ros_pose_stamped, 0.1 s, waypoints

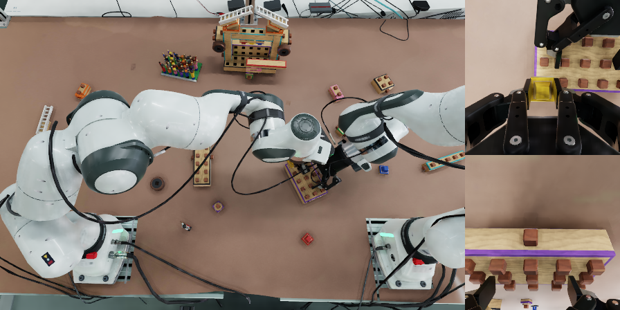R 210 -205 43, -30 63 -72, -91 -42 1, 87. L 258 -155 90, 7 -13 -99, -90 -44 -1, 30. Camera -49 58 1044, 33 1 -95, 1 -100 -1
right_pose: {position: {x: 0.2097, y: -0.2052, z: 0.0426}, orientation: {x: -0.780, y: 0.501, z: 0.318, w: 0.201}}
right_gripper: {position: 0.0866}
left_pose: {position: {x: 0.2580, y: -0.1547, z: 0.0904}, orientation: {x: 0.846, y: -0.527, z: 0.066, w: 0.038}}
left_gripper: {position: 0.0304}

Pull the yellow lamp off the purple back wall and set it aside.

right_pose: {position: {x: 0.2169, y: -0.2192, z: 0.0622}, orientation: {x: -0.780, y: 0.501, z: 0.318, w: 0.201}}
right_gripper: {position: 0.0864}
left_pose: {position: {x: 0.2450, y: -0.1496, z: 0.1065}, orientation: {x: 0.847, y: -0.527, z: 0.064, w: 0.036}}
left_gripper: {position: 0.0000}
